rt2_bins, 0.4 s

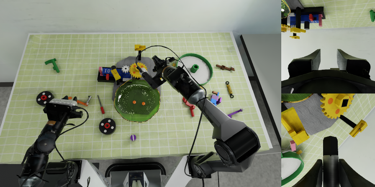R 416 -126 218, 68 9 -73, 52 64 56, 20. L 266 259 218, 90 -15 -42, 17 99 0, 30. Camera -3 1 868, 41 -4 -91, -4 -100 3

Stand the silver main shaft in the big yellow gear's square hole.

0 146 145 150 83 101 153 255 128 128 128 128 128 128 178
